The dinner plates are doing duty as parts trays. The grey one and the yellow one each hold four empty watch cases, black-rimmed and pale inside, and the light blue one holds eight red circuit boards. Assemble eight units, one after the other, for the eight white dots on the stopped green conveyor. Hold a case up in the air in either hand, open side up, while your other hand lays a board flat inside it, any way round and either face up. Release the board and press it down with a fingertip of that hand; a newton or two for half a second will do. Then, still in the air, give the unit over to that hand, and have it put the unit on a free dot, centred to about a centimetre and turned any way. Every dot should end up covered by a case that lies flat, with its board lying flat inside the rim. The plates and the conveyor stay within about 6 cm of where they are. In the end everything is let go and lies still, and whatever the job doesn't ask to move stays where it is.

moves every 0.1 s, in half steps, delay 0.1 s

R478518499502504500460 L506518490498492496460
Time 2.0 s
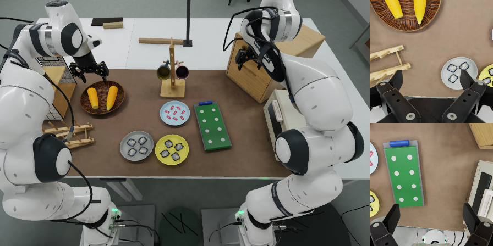C558 R579666424497600502600502508088e593624307 L403676414500600497600500503088e402622297

R458534499504508500460 L511538480494482490460
R436552500508512502460 L515552472492474486462
R424562496510514502476 L517558469493472484477
R420564492510516502492 L517556465494470486492
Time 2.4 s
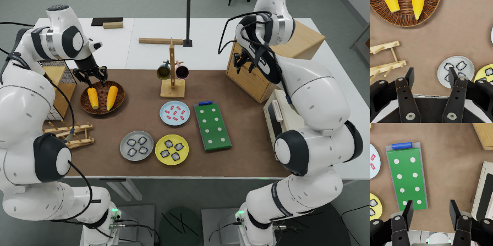C558 R573671425497600503600503505051e592624306 L405681412504600494600496509053e402622297

R442546486510512502500 L515538470496476488500
R446544484510512502500 L515534468496476490500
R446546484510514502500 L515536466496476488500
R436552486512516502500 L517542465496474486500
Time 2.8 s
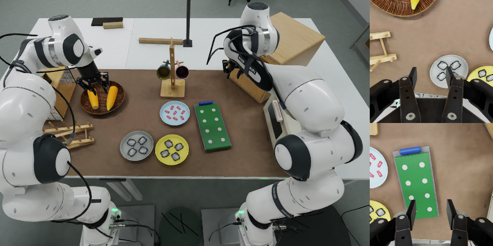C558 R562680425497600507600503499047e591623304 L407689409511599490597492522049e402622296

R448542486510514502500 L515534468498478488500
R446546486510514502500 L513536468496476490500
R444546488510514502500 L515538466494474490500
R438554490512516502500 L517544465492472488500
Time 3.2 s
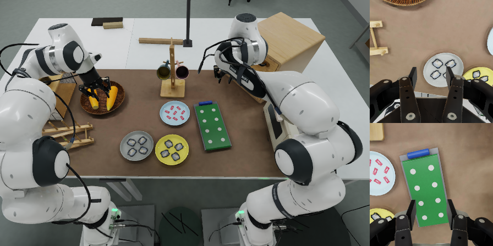C558 R554687425496599510600505494047e590623302 L408695406516598488594488531049e401622294

R450542488510512500500 L515534470494478490500
R450544488510512500500 L515536470494478490500
R448546492510514500500 L515536470494476490500
R440552494512516500500 L517542469492472488500
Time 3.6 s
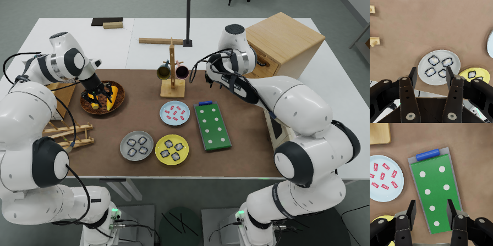C558 R543695424495599514599507488047e589623301 L410702402522596485590486542049e401622293

R454542495510512500500 L515532472494478490500
R450546496510512500500 L515534472494476490500
R446550500510514502500 L515536470492476490500
R438558502510516502500 L517540469490472490500
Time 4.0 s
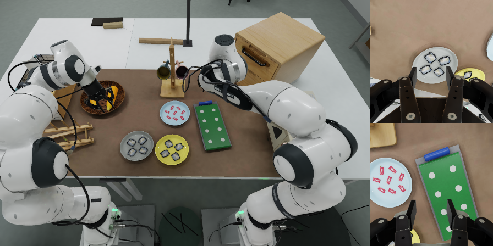C558 R535702423494598519598509482047e587623302 L412709398528594482584484551049e401621293

R450548500508512500500 L513532472494478492500
R448550502508512500500 L513532472492478492500
R444550504510512502500 L515534472492476492500
R434556504510514502500 L517540471490474490500
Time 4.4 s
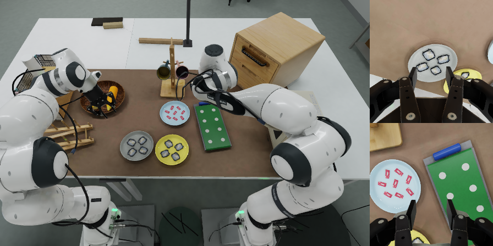C558 R527709423494597522597511478047e586624304 L413714395533592480579484559049e401621293

R448546502508512502500 L515532476492478492500
R444548502508512502500 L513534474490478492500
R442550504510512504500 L515536476490476492500
R434558504512514504500 L517542475488474490500
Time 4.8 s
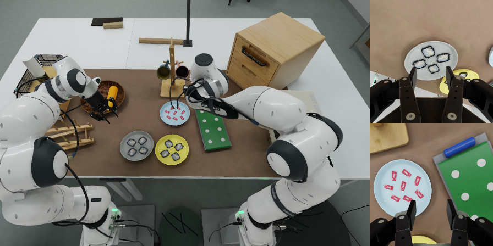C558 R517717423494596526595513472047e583625308 L415721391539589478572485568049e401621293

R448548502508512504500 L513534480490478492500
R444550502508512504500 L513538480488478492500
R442550504508512504500 L513540482486478492500
R432556504510514504500 L515546480484476492500
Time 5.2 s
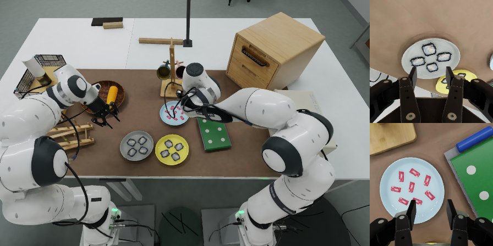C558 R509724423494595529593516468047e581627312 L417726388544587477565487575049e401622293

R444546502508510504500 L512538484488480494500
R440548504508512504500 L512540484488478494500
R438550508510512506500 L512542484486478494500
R432552510510514506500 L515546482484476492500
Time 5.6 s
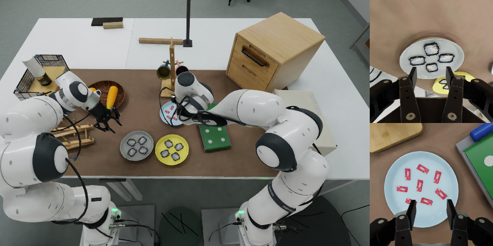C558 R501732422494594533591519464047e578629316 L419732385549583474558491581049e400622296

R442544510508510506500 L510538486486480494500
R446540514506510504500 L510536488486482494500
R453534519508510504500 L508530490488482496500
R457530519508510504500 L508528492490484496500
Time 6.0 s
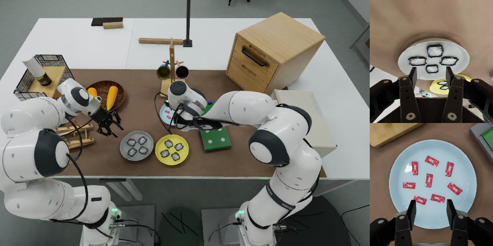C558 R493740421493593536589522460047e574632321 L420739382554580472551496586049e400622299

R459528517508508504500 L508524494492486496500
R471518517506506502500 L506516498494488498500
R475514517504504502500 L504512500496490498500
R479510517504504502500 L504512500496492498500
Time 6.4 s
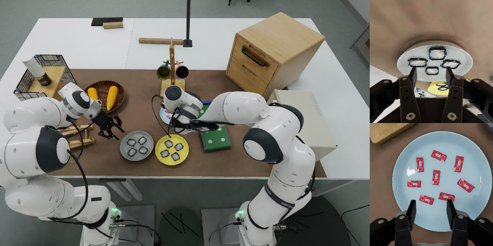C558 R488744421493592538587524457047e571635324 L421743380556578471547499588049e399622302

R480510515506504502500 L504512500498492498500
R480512513506504502500 L504512500498492498500
R484510513504504502500 L504510500498492498500
R484510513 L504510500498494500500
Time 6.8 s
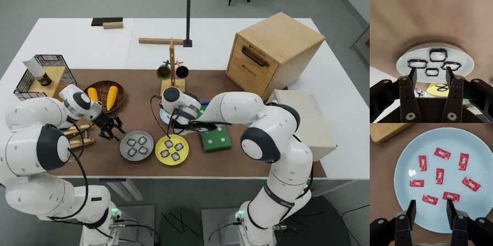C558 R486746421493592538587525457047e570636325 L421744380557577471545500589049e399623303

R486510516 L502512500
R488508514 L502510502
R490504514 L504506502
R492502514 L504502504
